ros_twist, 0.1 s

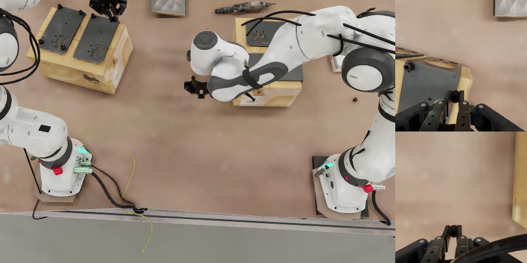R 263 24 84, -1 0 -100, 4 -100 0, 15. L 497 369 222, 0 -1 -100, 3 -100 1, 16. Camera -278 22 1205, 33 1 -94, 5 -100 1

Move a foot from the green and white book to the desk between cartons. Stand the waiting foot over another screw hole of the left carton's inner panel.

right_twist: {linear: {x: -0.005, y: 0.008, z: -0.063}, angular: {x: 0.00, y: 0.00, z: 0.00}}
right_gripper: {position: 0.000}
left_twist: {linear: {x: 0.010, y: 0.015, z: -0.036}, angular: {x: 0.00, y: 0.00, z: 0.00}}
left_gripper: {position: 0.001}
